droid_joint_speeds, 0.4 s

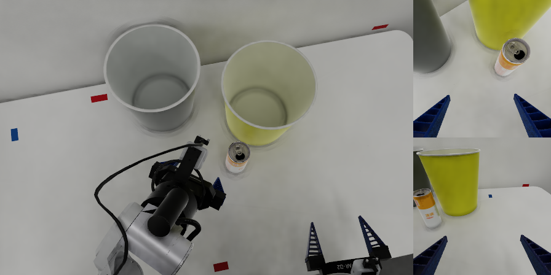R joints 63 -10 15 -120 -2 -27 -87, 184 -253 148, 97 -7 -21, -8 -100 -1, 103. L joints -19 20 -31 -129 16 88 78, 356 17 161, 50 -38 -78, -61 -80 0, 93. Camera 188 32 1034, 26 -6 -96, -21 -98 0

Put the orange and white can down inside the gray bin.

[0.00, 0.00, 0.00, 0.00, 0.00, 0.00, 0.00, 0.00, -0.53, -0.15, -0.20, 0.46, 0.17, 0.06, -0.10, 0.22]
